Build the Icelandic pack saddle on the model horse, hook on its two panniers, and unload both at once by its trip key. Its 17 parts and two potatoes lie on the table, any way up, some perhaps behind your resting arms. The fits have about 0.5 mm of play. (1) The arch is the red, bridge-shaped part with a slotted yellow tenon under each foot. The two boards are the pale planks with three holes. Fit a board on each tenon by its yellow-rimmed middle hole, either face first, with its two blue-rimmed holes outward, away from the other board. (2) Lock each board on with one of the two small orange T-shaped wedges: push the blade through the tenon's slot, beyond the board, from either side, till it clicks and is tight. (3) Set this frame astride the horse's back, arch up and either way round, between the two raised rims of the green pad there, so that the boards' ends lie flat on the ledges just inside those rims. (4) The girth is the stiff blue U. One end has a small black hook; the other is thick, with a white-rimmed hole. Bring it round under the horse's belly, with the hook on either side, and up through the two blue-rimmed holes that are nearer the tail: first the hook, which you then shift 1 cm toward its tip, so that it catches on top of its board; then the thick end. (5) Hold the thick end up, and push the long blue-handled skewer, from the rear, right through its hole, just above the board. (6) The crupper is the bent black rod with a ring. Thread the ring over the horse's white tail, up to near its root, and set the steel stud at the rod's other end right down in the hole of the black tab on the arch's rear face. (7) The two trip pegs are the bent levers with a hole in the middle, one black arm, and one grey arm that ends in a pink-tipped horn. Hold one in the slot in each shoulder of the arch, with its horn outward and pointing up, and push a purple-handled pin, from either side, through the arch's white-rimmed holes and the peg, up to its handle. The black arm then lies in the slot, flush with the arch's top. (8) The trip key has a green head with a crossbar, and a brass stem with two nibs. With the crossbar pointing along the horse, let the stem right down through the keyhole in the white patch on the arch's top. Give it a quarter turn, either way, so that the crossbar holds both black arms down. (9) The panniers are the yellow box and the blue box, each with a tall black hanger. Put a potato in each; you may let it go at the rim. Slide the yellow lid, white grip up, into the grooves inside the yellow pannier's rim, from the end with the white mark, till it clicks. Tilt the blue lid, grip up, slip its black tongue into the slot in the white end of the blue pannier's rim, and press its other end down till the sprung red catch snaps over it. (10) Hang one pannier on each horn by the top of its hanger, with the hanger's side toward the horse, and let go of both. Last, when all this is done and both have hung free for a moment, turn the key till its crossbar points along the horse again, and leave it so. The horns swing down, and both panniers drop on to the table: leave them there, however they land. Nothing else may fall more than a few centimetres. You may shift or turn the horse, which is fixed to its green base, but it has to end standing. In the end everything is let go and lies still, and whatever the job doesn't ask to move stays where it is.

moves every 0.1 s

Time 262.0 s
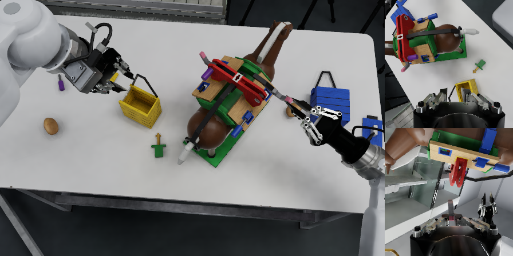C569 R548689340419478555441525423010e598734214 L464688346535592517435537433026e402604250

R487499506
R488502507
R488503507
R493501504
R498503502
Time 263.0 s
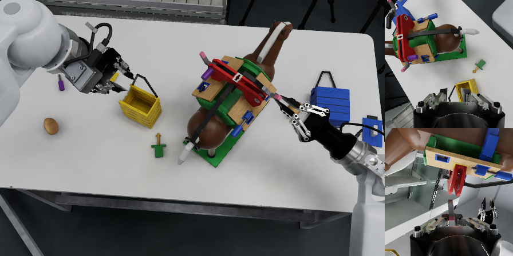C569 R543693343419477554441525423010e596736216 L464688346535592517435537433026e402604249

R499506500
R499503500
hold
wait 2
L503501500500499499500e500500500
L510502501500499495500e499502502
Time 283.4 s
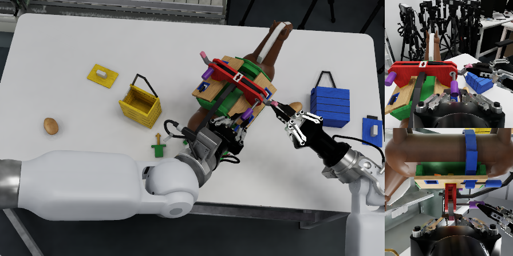C569 R544702343423482561438501421010e595737210 L531707336556549567577498437015e408632279

L502501507
L503500505
L503500504
L502500502
hold
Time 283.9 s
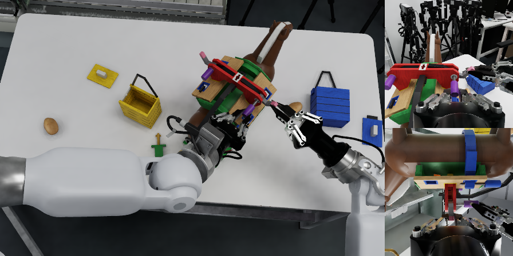C569 R543703343422482560438501421010e595737210 L532707338556549567578499437015e409632280

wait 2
L502500502
L504500504
L504500505
L505500505
L503500503
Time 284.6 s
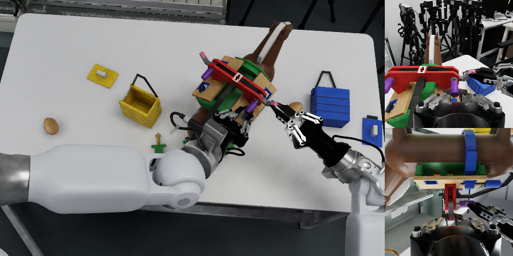C569 R543703343422482560438501421010e595737210 L533707340556549567578499437015e410633281

L503500503
L503500504
L504500505e500507504
L503500504e500507504
L502500502
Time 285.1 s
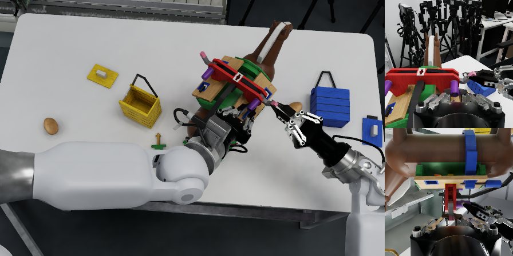C569 R544703343423482561438501421010e595737210 L535707342556549567577499437015e411634282

hold
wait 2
L500500501501500500514
L500500501501500500513
L500500501500500500510
hold
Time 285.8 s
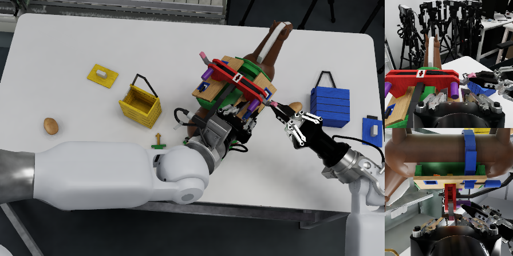C569 R543703343422482560439501421010e595737210 L535707342556548567577499437025e411634282

hold
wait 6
R501500501500500500514
R501500501500500500514
R501500501500500500512
hold
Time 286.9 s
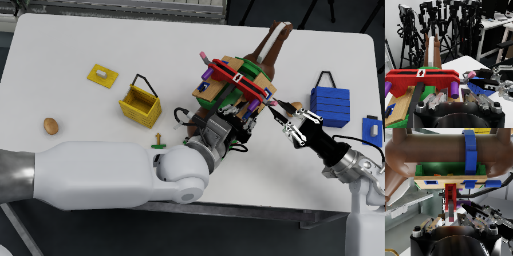C569 R543703343422482560438501421022e595737210 L535707342556549567577499437025e411634281

hold
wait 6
L494494492
L489489484
L487484481
L487484480
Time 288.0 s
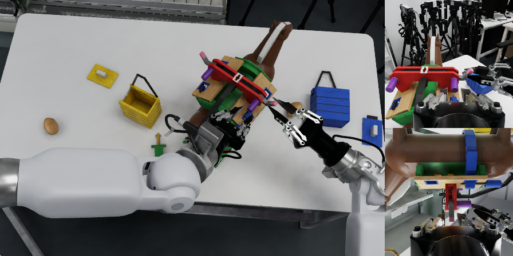C569 R544703343422482560438501421022e595737210 L530704337555549567578499437025e406632278

R507502494 L484483498
R514503489 L482482516500500502500
R514504491 L483484522
R514504491 L483486525500498502500
R517504488 L479490527499498503500
